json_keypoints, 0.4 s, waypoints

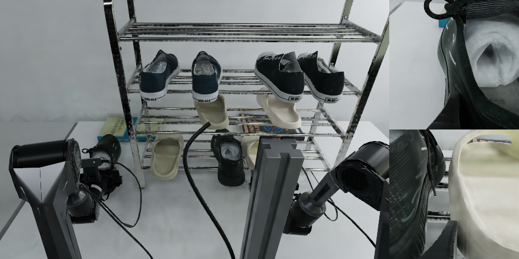R 380 -158 95, 98 4 -20, 5 -100 1, 84. L 396 375 82, 95 14 -29, 15 -99 1, 76. Camera -242 69 678, 83 0 -56, 1 -100 0
{"right": {"points": [262.6, -162.8, 119.3, 377.7, -105.9, 94.4, 382.4, -209.6, 95.8]}, "left": {"points": [282.6, 357.8, 116.4, 403.6, 327.4, 82.2, 389.0, 422.6, 81.5]}}

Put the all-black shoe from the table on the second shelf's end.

{"right": {"points": [264.3, -163.3, 114.7, 379.8, -126.7, 87.8, 382.7, -189.5, 88.3]}, "left": {"points": [282.6, 358.0, 116.4, 400.5, 347.3, 82.1, 392.1, 402.5, 81.6]}}
